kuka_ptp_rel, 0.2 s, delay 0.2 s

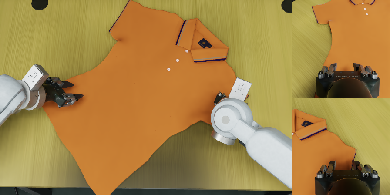R joints -11 42 -47 96 120 -11 71, 575 -288 55, 48 -22 -85, -41 -91 1, 46. L joints 16 -36 36 -83 -49 41 25, 595 191 65, 39 -44 -81, -74 -67 0, 46. Camera 155 -30 1142, 36 0 -93, 1 -100 0

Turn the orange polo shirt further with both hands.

R: PTP_REL {A1 2.94, A2 -0.12, A3 -1.39, A4 -6.28, A5 -5.93, A6 -10.55, A7 -13.46}
R: GRIP(46.1)
L: PTP_REL {A1 0.13, A2 0.40, A3 3.83, A4 -9.05, A5 -7.59, A6 0.29, A7 -12.57}
L: GRIP(46.0)
